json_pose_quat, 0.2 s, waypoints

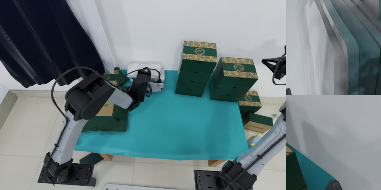R 473 -524 185, 73 62 -30, 65 -76 -2, 0. L 498 7 48, 95 -15 -27, -26 5 -96, 71. Camera -84 -34 738, 54 6 -84, 6 -100 -4
{"right": {"position": [0.473, -0.524, 0.185], "rotation": [0.210, -0.758, -0.273, -0.554], "gripper": 0.000}, "left": {"position": [0.498, 0.007, 0.048], "rotation": [0.395, -0.515, 0.607, -0.458], "gripper": 0.071}}

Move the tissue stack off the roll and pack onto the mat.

{"right": {"position": [0.473, -0.524, 0.184]}, "left": {"position": [0.501, 0.010, 0.046], "rotation": [0.397, -0.516, 0.609, -0.452], "gripper": 0.070}}
